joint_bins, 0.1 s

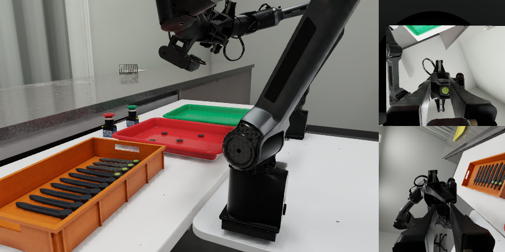R joints 20 67 -46 92 59 -34, 193 -19 326, 17 98 -11, 37 -17 -91, 20. L joints -16 69 -43 -83 63 -53, 188 24 306, 9 -96 -25, 91 -2 40, 31. Camera -89 745 293, 39 -88 -27, -91 -41 0

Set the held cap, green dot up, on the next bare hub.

128 128 128 128 128 128 38 128 128 128 128 128 128 82
